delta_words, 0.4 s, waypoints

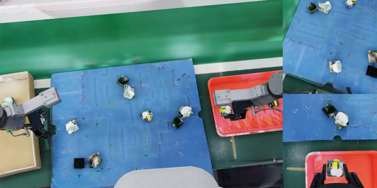R 287 998 264, -35 94 -4, -8 1 100, 36. L -304 979 217, 31 94 14, 41 0 -91, 69. Camera 1085, 0 95 31, 100 0 0

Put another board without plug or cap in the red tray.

R right 64 down 13 away 30 tipaway 1 ccw 1 close 36 L right 29 down 24 near 4 tipright 1 open 1
